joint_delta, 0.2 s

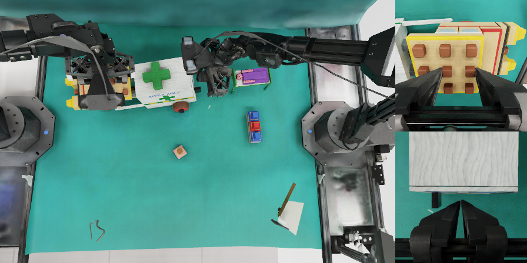R joints -25 10 23 19 36 -47, 146 -56 92, -2 41 -91, 99 14 4, 0. L joints 21 -2 23 2 79 103, 115 197 149, -2 18 -98, -14 97 18, 45. Camera -145 -12 826, 18 -5 -98, 0 -100 5

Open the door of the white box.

R508512477493499513500 L500502499498494503455
